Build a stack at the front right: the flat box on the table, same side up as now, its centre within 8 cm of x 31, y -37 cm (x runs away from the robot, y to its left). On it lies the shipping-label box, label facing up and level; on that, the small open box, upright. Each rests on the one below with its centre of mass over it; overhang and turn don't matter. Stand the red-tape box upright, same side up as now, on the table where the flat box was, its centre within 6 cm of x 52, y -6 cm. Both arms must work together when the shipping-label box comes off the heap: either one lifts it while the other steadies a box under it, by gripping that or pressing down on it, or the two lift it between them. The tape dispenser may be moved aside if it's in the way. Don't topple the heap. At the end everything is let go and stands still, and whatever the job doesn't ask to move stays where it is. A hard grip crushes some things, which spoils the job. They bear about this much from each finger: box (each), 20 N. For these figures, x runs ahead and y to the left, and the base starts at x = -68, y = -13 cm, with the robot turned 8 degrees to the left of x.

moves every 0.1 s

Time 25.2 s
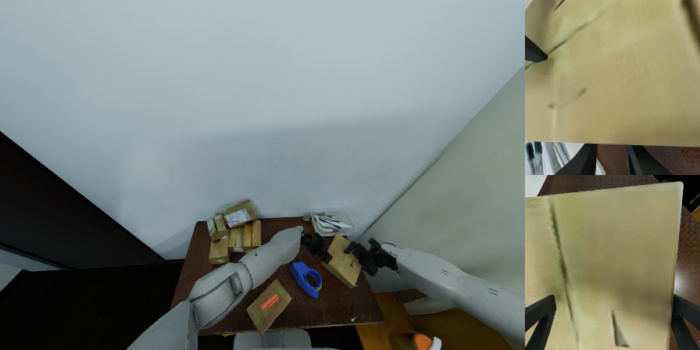C542 R610703314491597524565524428089e663595221 L584709328576565493441563450023e464640265 E500542

R489530496 L505528488499503499500
R491529504502501501500e482533491 L503530491
R493518507e483529490 L504520492
R491519503e484527490 L505518491
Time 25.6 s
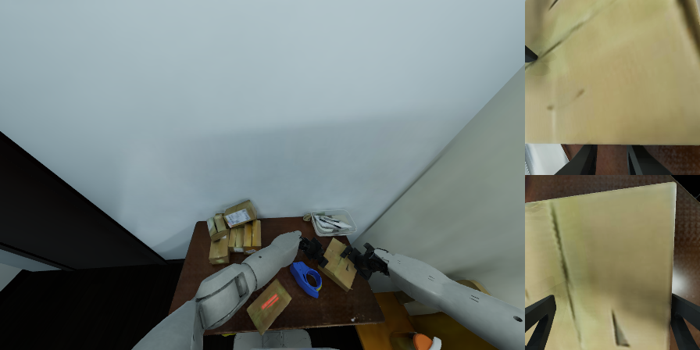C542 R609712314491596525564525427089e658604218 L583719327575565492440563450023e468639264 E500542

R491524497 L508517491499502498500
R495516502 L508513492
R496508507 L508508493
R498505509e489516494 L508506495
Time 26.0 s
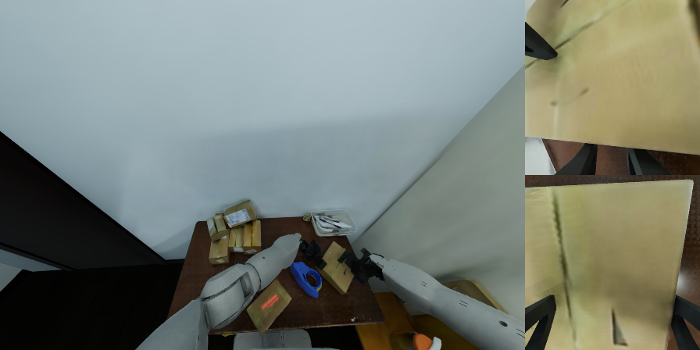C542 R608719312491597524564524427089e655609216 L583725326576565491440563451023e471639264 E500542

R501503505e491513490 L506505497
R501501498 L504501497
R501502492 L503499497
R504499495 L502499500
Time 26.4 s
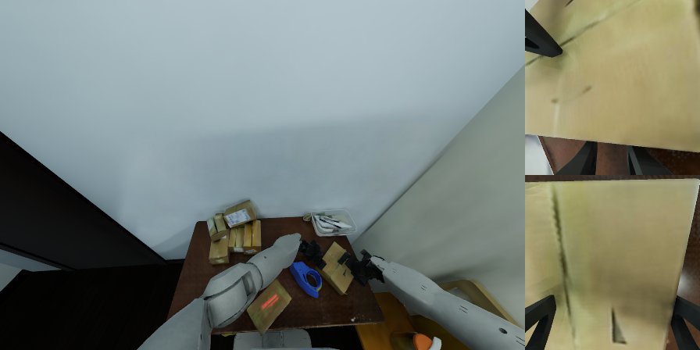C542 R607721310489596525564526428089e653612213 L583726326576564490440563451023e473639265 E500542

R508497498e499501490 L500500501e498497506
R509497498e498503488 L498500502e497497506
R509499497 L496500504
R503504490 L495501506
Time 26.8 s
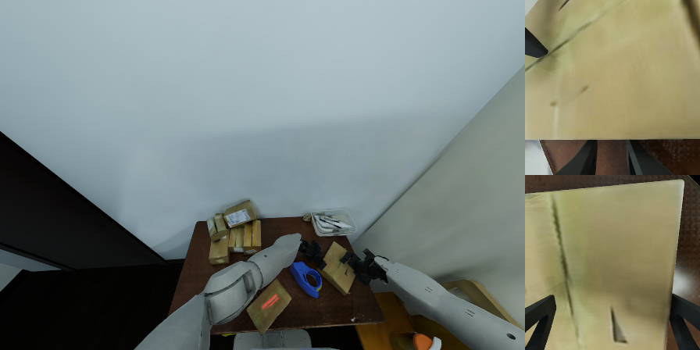C542 R609719310488596527563528428089e653612210 L584725326577563489440564452023e473638266 E500542

R504502495 L495502504
R506500500e498502497 L496503503
R506499501e498502497 L496503502
R506500501 L496503502
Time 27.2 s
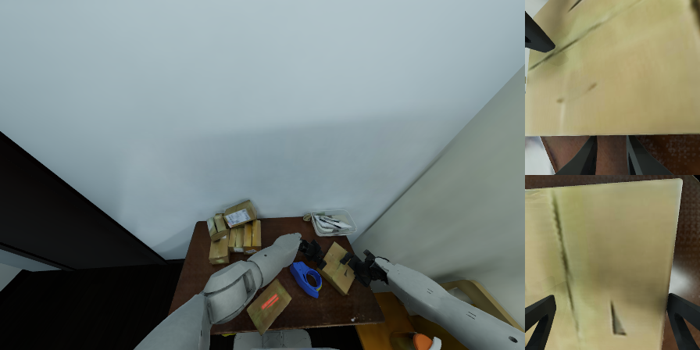C542 R609719310488596527563528428089e653612209 L584725326577563489440564452023e473638267 E500542

R505501500 L497503502
R504501500 L497503501
R503500500 L497503501
L498502501
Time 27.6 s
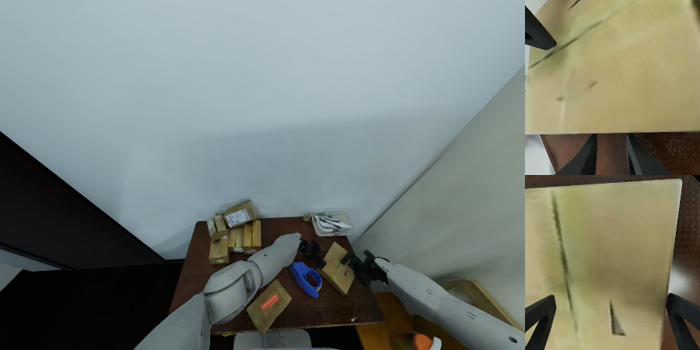C542 R609719310488596527564528428089e653612209 L583725326577563489441564451023e473638267 E500542

hold
hold
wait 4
R503499496 L497499504
R506498492 L494498507
